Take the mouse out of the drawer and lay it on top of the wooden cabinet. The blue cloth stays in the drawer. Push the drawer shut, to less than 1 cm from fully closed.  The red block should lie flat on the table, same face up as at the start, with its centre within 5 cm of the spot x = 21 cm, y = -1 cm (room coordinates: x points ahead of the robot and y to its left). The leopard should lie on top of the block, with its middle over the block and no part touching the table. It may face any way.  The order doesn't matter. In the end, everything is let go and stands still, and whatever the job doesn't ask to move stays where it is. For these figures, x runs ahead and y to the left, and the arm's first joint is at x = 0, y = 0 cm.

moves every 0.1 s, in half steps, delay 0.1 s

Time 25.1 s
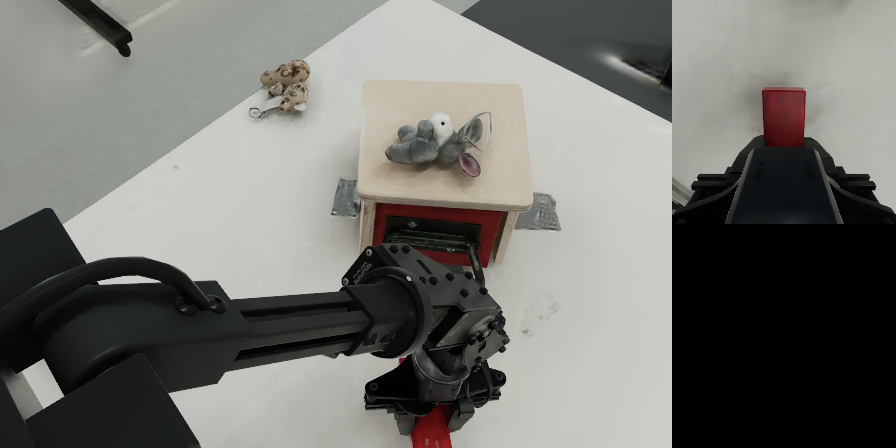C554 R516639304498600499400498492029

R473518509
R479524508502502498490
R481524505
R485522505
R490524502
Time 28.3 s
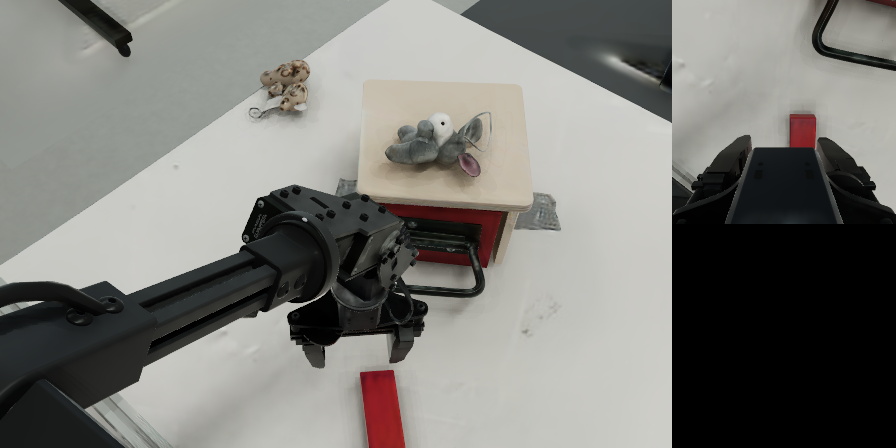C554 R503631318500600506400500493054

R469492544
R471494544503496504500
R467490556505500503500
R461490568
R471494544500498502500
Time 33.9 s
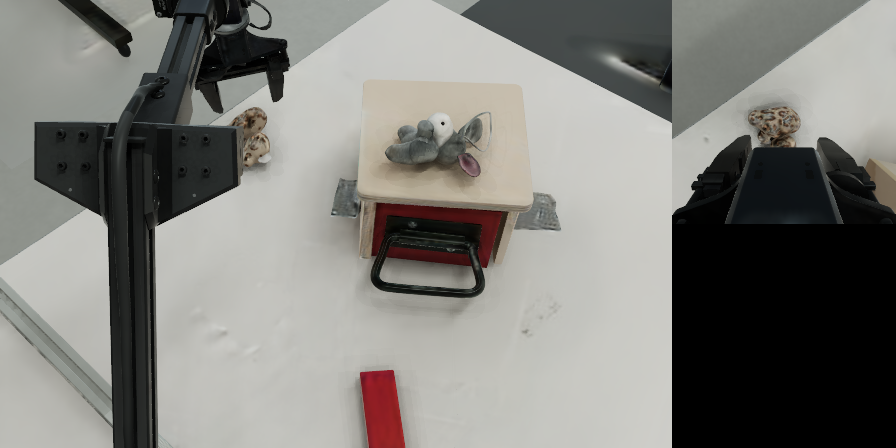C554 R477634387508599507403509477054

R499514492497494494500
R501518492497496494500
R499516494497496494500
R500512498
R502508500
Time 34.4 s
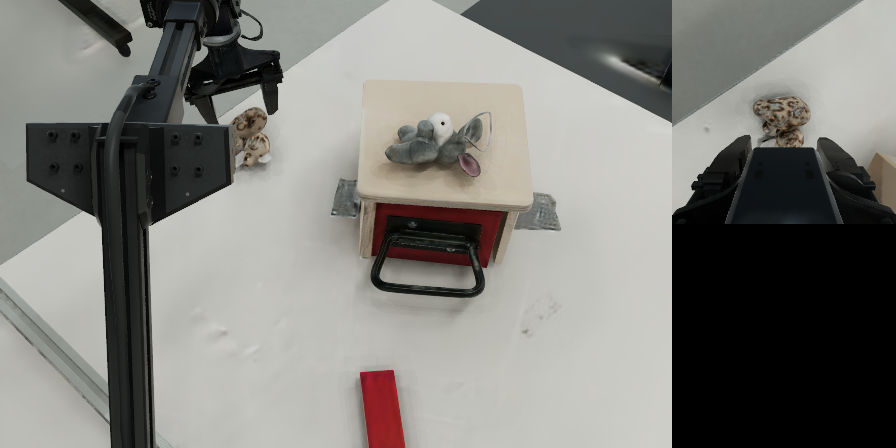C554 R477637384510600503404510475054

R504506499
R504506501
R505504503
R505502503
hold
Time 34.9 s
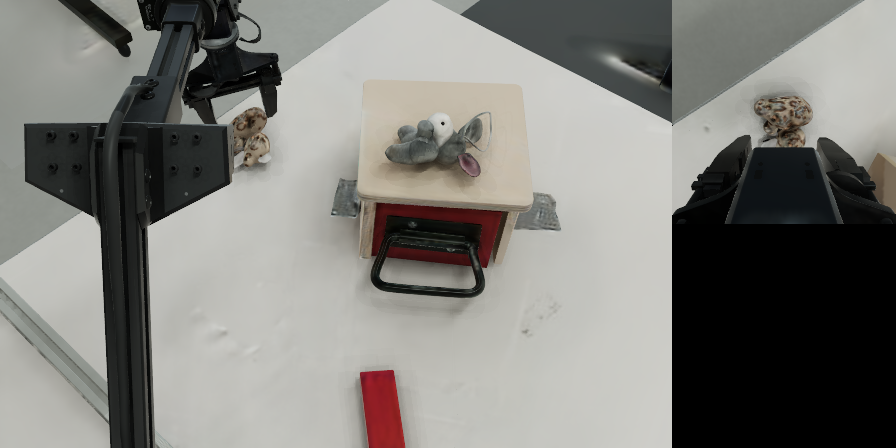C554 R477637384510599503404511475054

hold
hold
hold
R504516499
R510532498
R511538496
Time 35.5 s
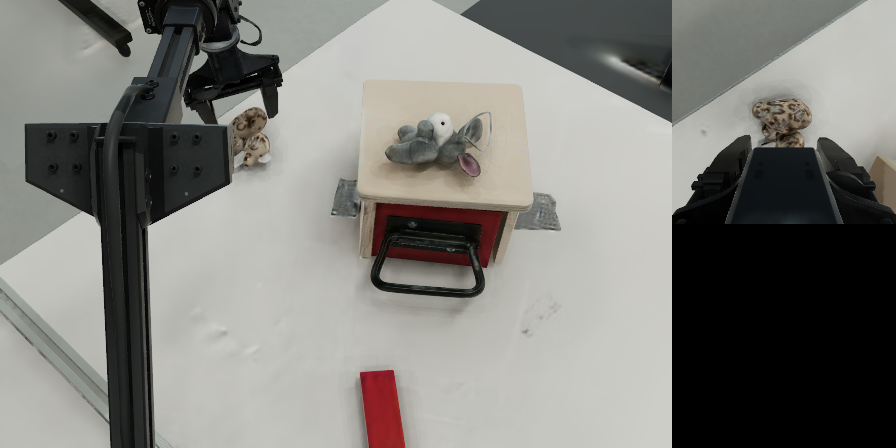C554 R477640385511599504404511474054

R511538496
R510532498
R508528501
R510524500
R510522500
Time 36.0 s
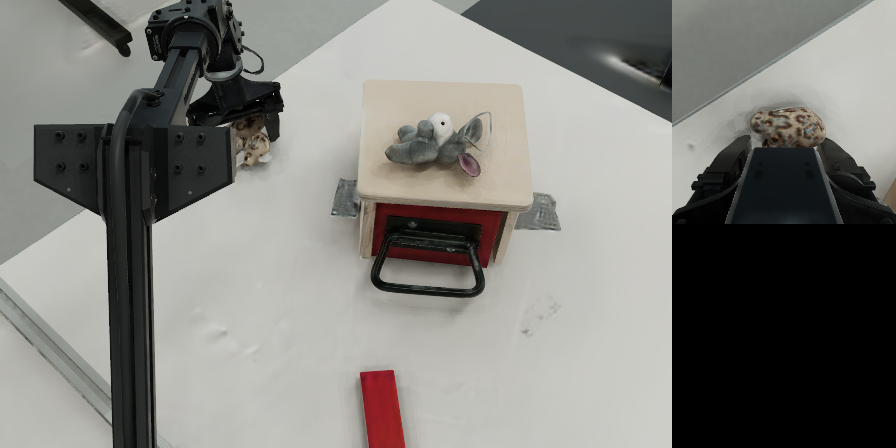C554 R477648384511599504404511473054

R510512498500502500494
R510504498500502500494
R508500501500500500488
R508498501500500500488
R508498501500502500488
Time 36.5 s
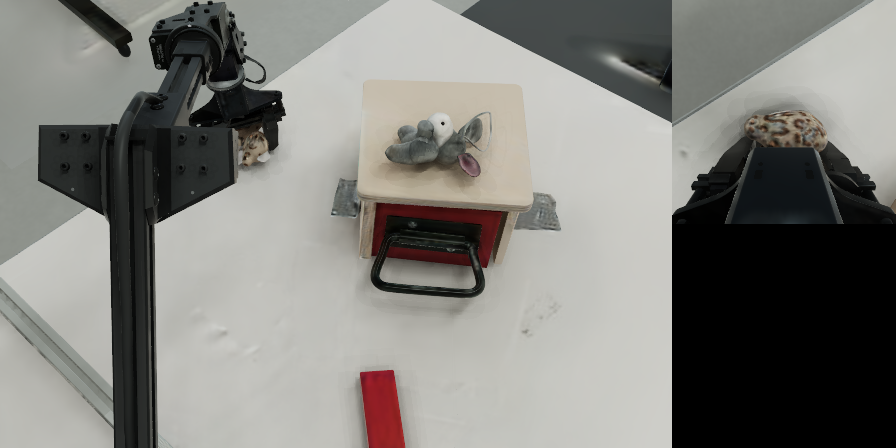C554 R477650384511599503404511473041

R506500501500502500488
R506498499500500500488
R504498499500500500488
R502500500500500500488
R502500500500500500494
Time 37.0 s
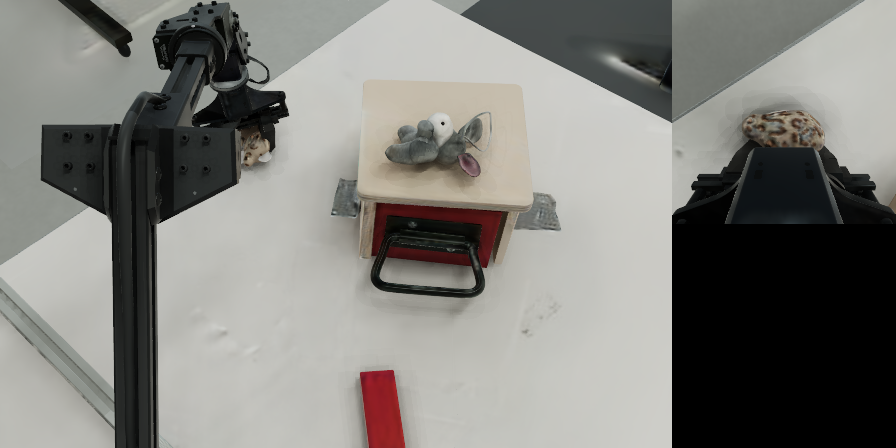C554 R478650384511599503404511474033

R502500502500500500494
R500488500500500500494
R500478498500500500504
R499466494
R499458492
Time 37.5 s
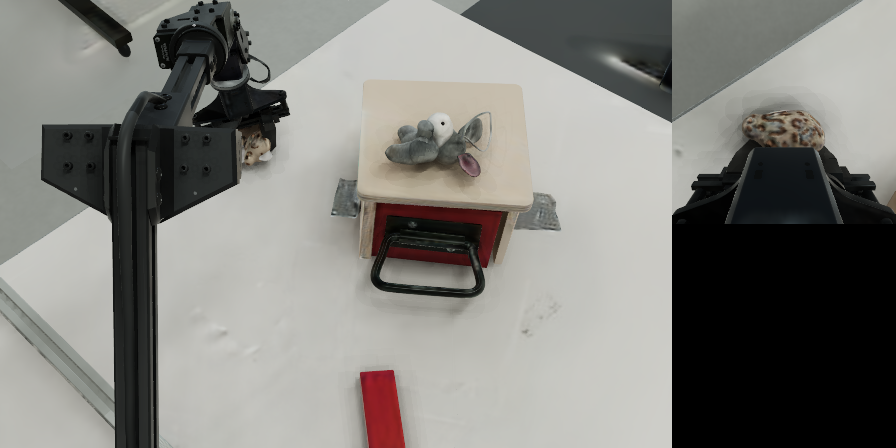C554 R478647384511599505404512474033

R500456486
R503460481
R502474487
R501486494
R501496494
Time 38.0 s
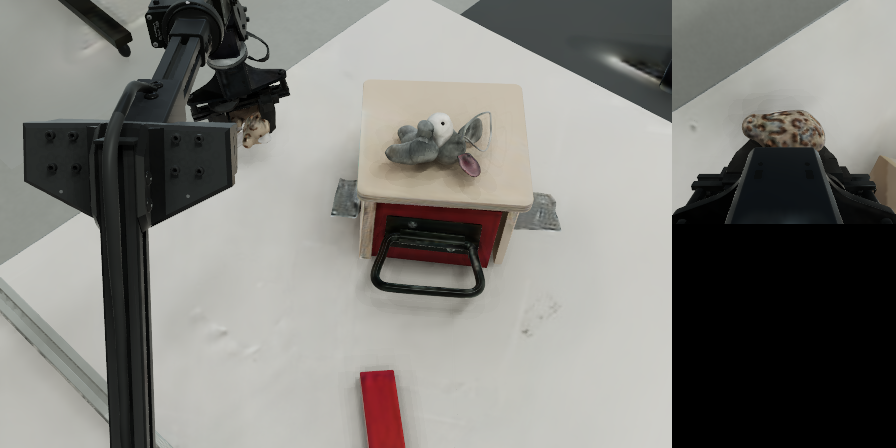C554 R479641383511599506404512474033

R499498494
R499498494
R497496496
R500496498
hold
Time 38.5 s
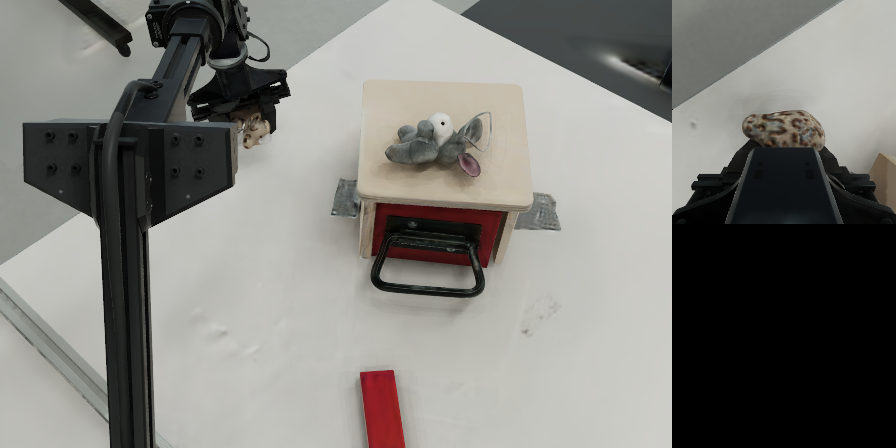C554 R479640382511599505404512474033

hold
R505494481500504500500
R508488462500508500500
R515484445502514500500
R518482440506516501500
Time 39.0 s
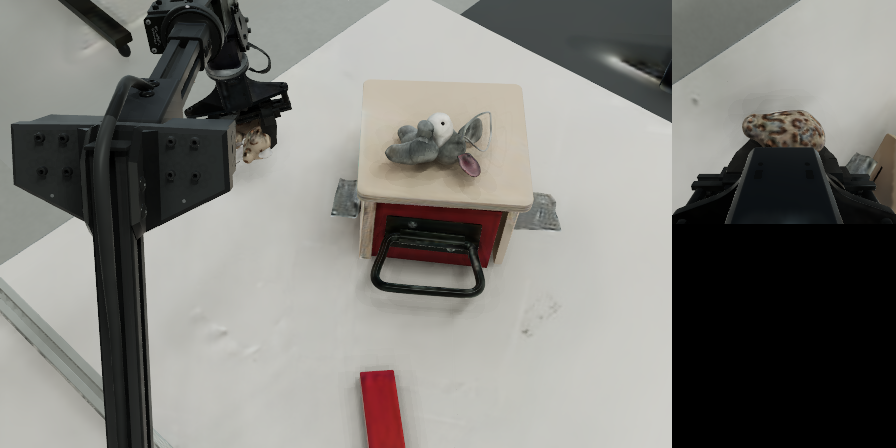C554 R480639372511599500403510477033

R518484448504514501500
R518484448504514499500
R516486442506516499500
R517486434504516499500
R514488463506510499500
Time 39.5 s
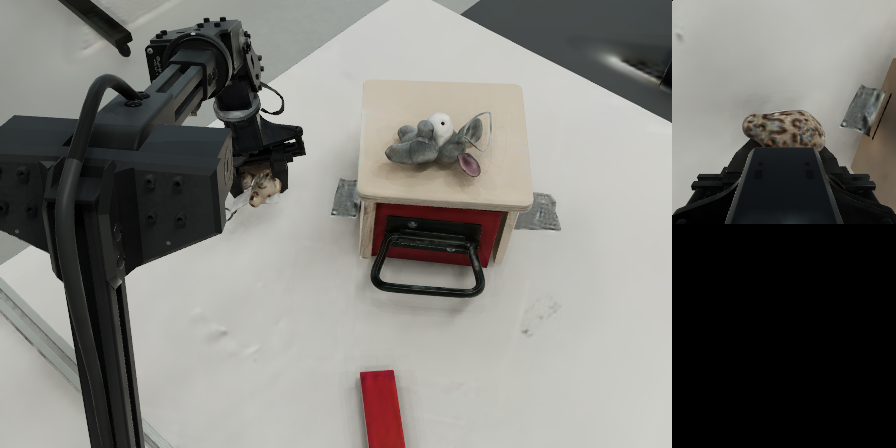C554 R484637357510599498401510487033

R514488463506510499500
R516490449504514499500
R521488435504516499500
R526488437506516499500
R527488434506516499500
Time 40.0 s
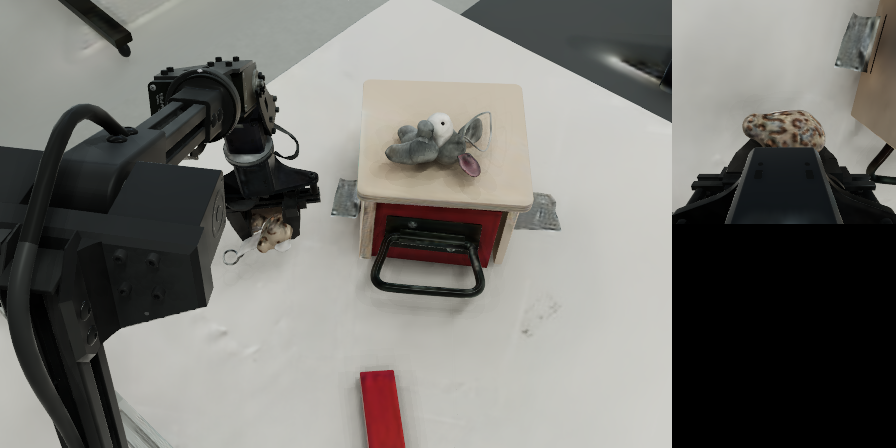C554 R488635343510599497401510497033

R528488436506518499500
R530492438506518497500
R532494438506518497500
R534494437506516499500
R540496438504516499500
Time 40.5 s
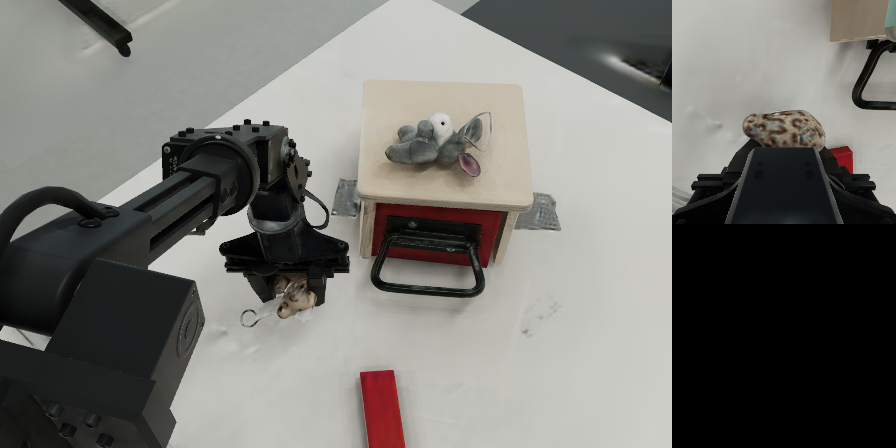C554 R495634324510599496401510511033

R542498440504516497500
R539500445504516497500
R544502448506516497500
R550504447506518497500
R535504466504514497500
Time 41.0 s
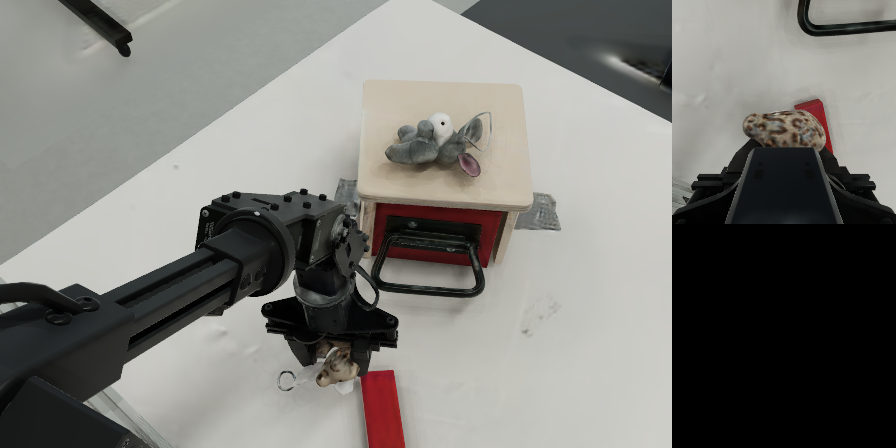C554 R504634311510599496403511521033

R530508475504512497500
R532514474502508500500
R525512478502508500500
R520518486504510497500
R515526491502506498500
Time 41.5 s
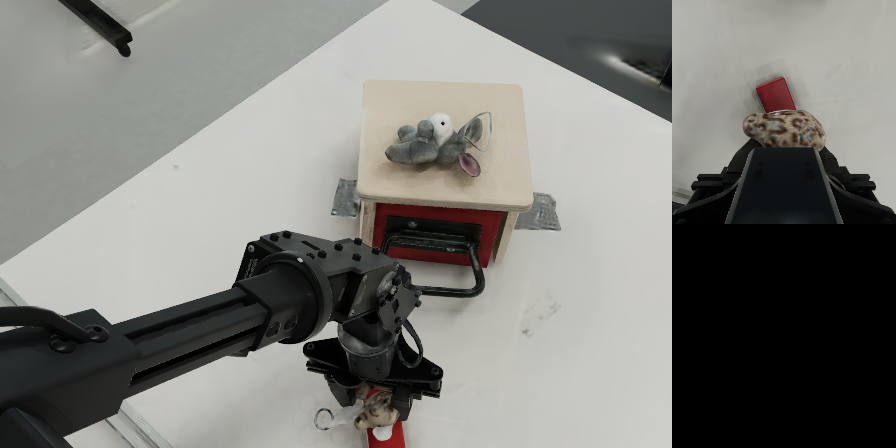C554 R510636306511599497405512528033

R511524492500506500500
R507520495
R506520497
R506520499
R504516499
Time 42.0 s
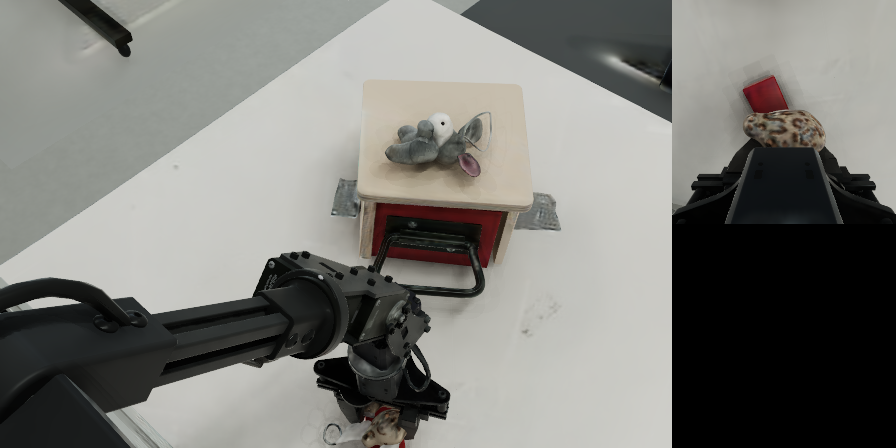C554 R511641304511599497406511531033

R504514499
R504516499
R504516501
R502510502
R502506502
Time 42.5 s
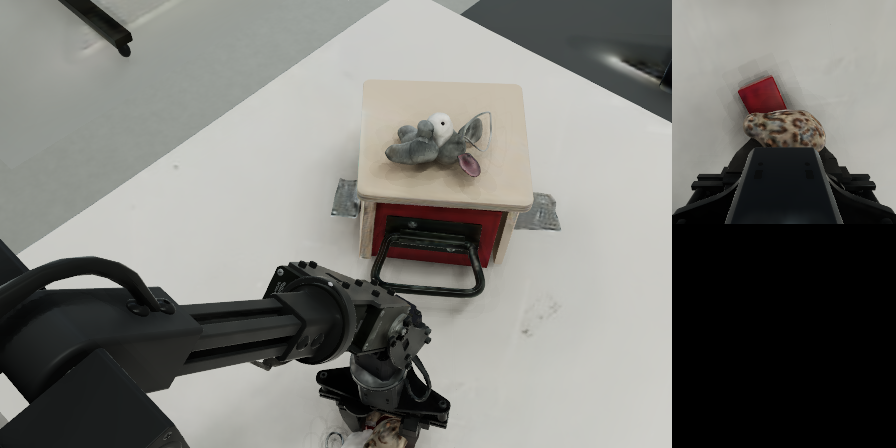C554 R511644304510599496405511531033

R505504503
R505502503
R503502504
R503502504
hold
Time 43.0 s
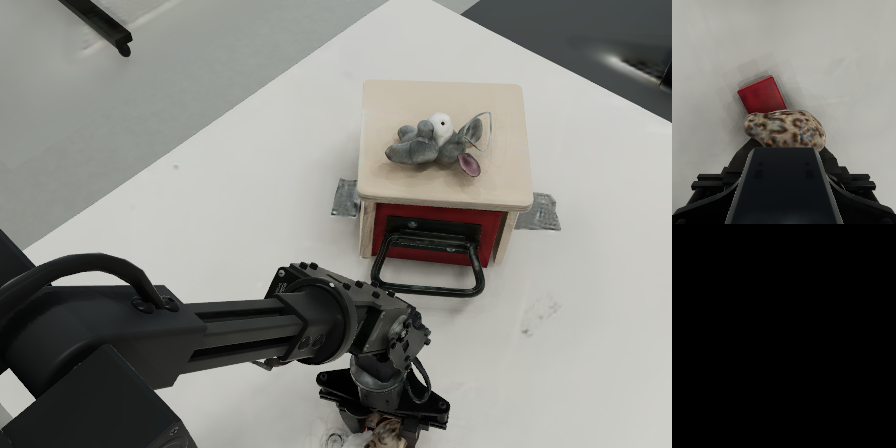C554 R512644304511599496405511530033

hold
hold
R500500500500500500524
R500500500500500500524
R500500500500500500516
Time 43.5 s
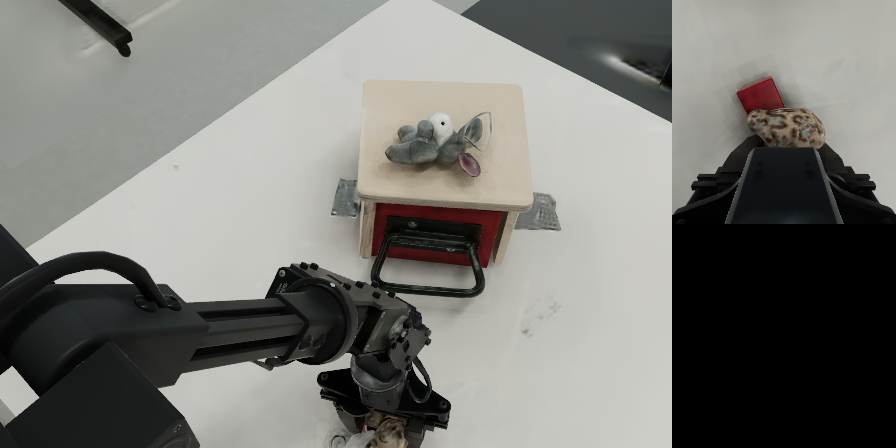C554 R512644304511599497405512530052

hold
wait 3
R498486500
R496472501
R494454503
R492444503
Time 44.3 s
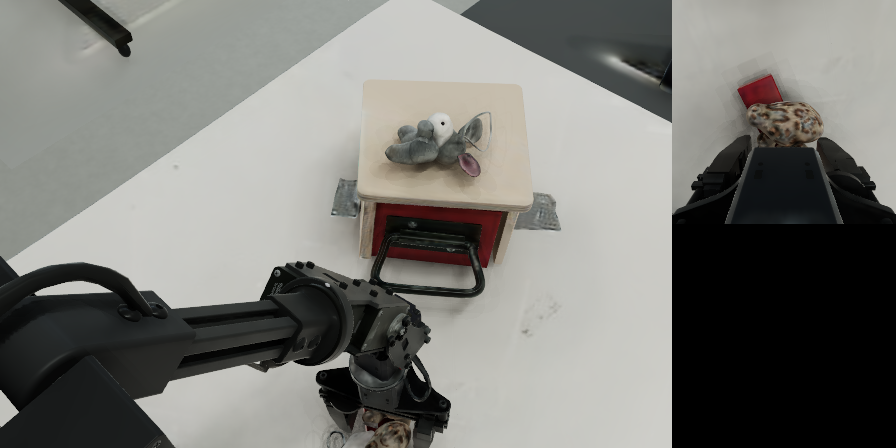C554 R511640303511599495406512531054

R475434506504500501500
R456432503505500503500
R442442506505498505500
R440454504505498505500
R444462504505498505500
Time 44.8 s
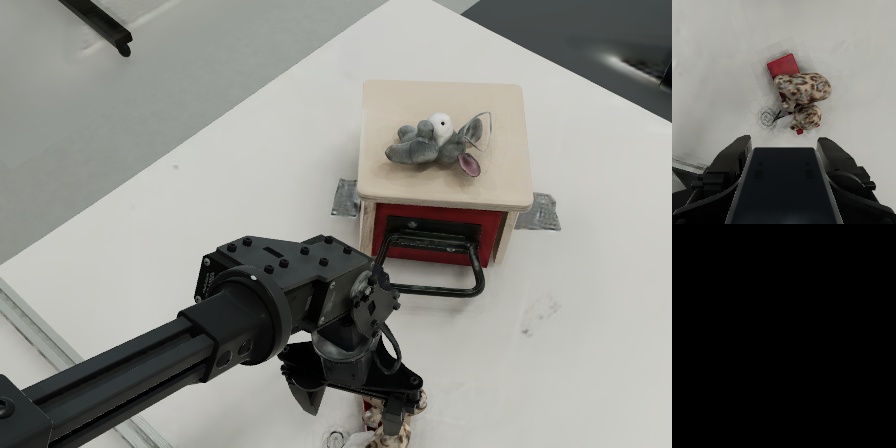C554 R502628302509600495405510531054

R448468503505498505500
R466480502503498506500
R482492503
R492498501
R492498501
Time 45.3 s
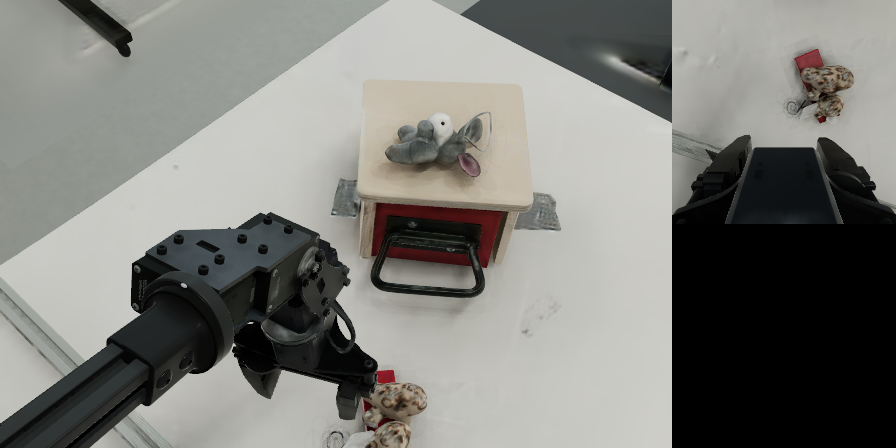C554 R497624303508600498405508531054

R492498499
R492498499
R494498501
hold
hold
hold
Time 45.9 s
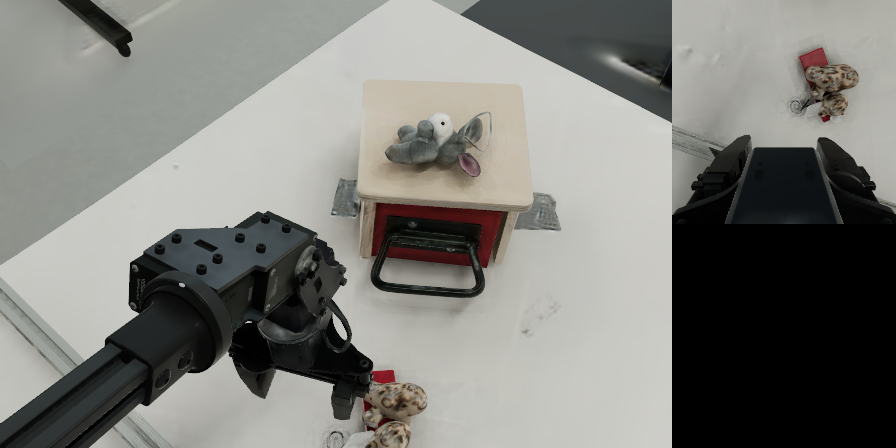C554 R496624303506600497405507530054

hold
hold
hold
hold
hold
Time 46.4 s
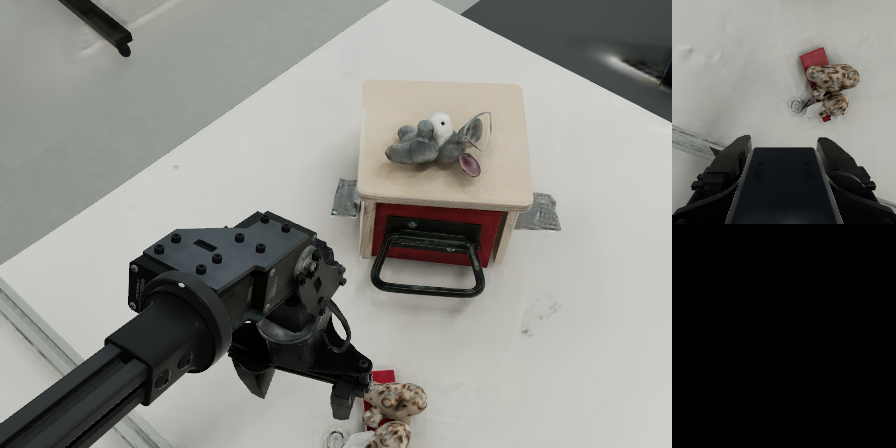C554 R496624303506600497405506530054

hold
hold
hold
hold
hold
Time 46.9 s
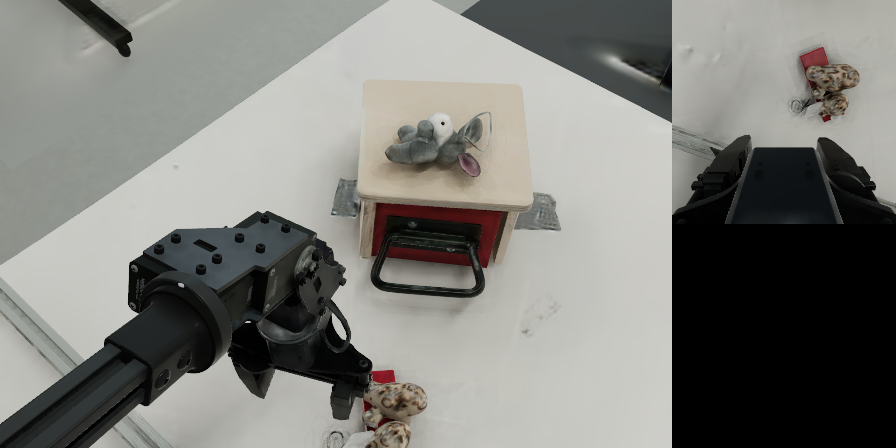C554 R496624303506600497405506530054

done
